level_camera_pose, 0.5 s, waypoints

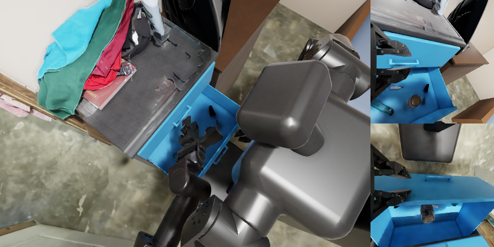R 285 1103 233, -59 81 6, -67 -53 51, 30. L 24 883 254, 2 64 77, 65 58 -50, 30. Camera 835, 0 96 27, 100 0 0
R571776308441581506433447551030 L506721314502564577565558450030

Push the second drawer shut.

R565776313441581507433447551030
